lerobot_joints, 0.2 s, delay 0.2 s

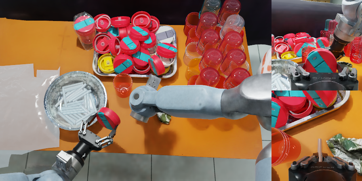R joints -169 -73 93 78 153 18 48, 502 -26 14, 35 2 -94, -40 -90 -16, 9. L joints 22 -31 76 -106 -46 -31 -35, 391 97 137, 80 -52 -31, -54 -84 4, 82. Camera 115 2 1086, 37 0 -93, -1 -100 0
{"right_j1.pos": -168.9, "right_j2.pos": -73.3, "right_j3.pos": 92.8, "right_j4.pos": 78.4, "right_j5.pos": 153.0, "right_j6.pos": 17.6, "right_j7.pos": 48.4, "right_grip.pos": 9, "left_j1.pos": 22.2, "left_j2.pos": -31.4, "left_j3.pos": 75.8, "left_j4.pos": -105.6, "left_j5.pos": -45.5, "left_j6.pos": -31.2, "left_j7.pos": -35.4, "left_grip.pos": 79}

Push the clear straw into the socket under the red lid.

{"right_j1.pos": -167.6, "right_j2.pos": -72.4, "right_j3.pos": 93.0, "right_j4.pos": 81.0, "right_j5.pos": 153.3, "right_j6.pos": 18.3, "right_j7.pos": 49.7, "right_grip.pos": 0, "left_j1.pos": 22.4, "left_j2.pos": -31.3, "left_j3.pos": 75.5, "left_j4.pos": -105.6, "left_j5.pos": -45.5, "left_j6.pos": -31.1, "left_j7.pos": -35.3, "left_grip.pos": 68}
